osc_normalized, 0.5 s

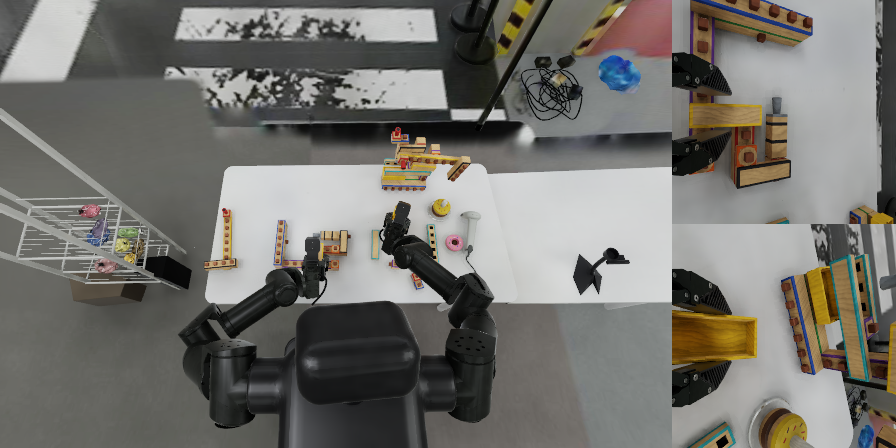R 583 -239 44, 66 -26 -70, -36 -93 1, 52. L 407 95 90, 58 -3 -81, -5 -100 1, 42. Camera 47 22 1337, 37 0 -93, -2 -100 -1

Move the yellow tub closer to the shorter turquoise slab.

[-0.360, -0.002, 0.042, -0.003, -0.004, -0.159, 0.79, 0.075, 0.410, 0.051, 0.003, 0.034, 0.030, 0.07]
